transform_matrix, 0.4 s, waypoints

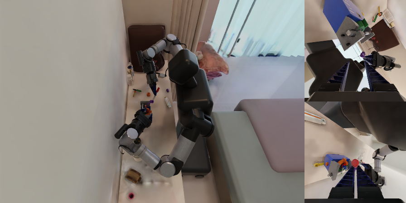R 217 -83 237, -30 68 -66, -35 57 75, 8. L 264 47 208, -35 -86 -37, 71 -50 49, 52. Camera 231 654 1118, 1 -61 -79, -100 -1 0
right matrix: -0.886 -0.350 -0.304 0.217 -0.459 0.566 0.684 -0.083 -0.068 0.746 -0.663 0.237; gripper: 0.008
left matrix: 0.608 0.714 -0.347 0.264 0.090 -0.496 -0.864 0.047 -0.789 0.494 -0.366 0.208; gripper: 0.052

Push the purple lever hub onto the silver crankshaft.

right matrix: -0.878 0.250 -0.408 0.230 -0.181 0.615 0.767 -0.031 0.442 0.748 -0.495 0.231; gripper: 0.000
left matrix: 0.605 0.717 -0.346 0.264 0.091 -0.494 -0.865 0.047 -0.791 0.491 -0.364 0.208
